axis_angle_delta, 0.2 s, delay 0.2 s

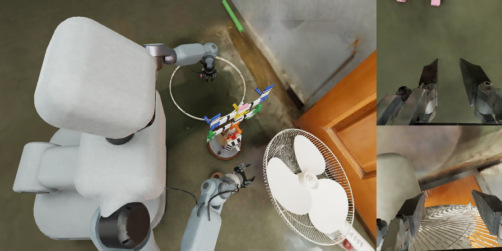R 461 -16 281, 70 36 -62, -26 93 24, 57. L 328 636 56, 11 2 -99, 99 -1 11, 25. Camera 159 -190 1290, 1 38 -93, 100 -3 0

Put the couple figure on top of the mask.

right gripper: 5.8
left position: -3.1 7.7 1.3; rotation: 0.73 0.48 -0.50 11.4; gripper: 2.4
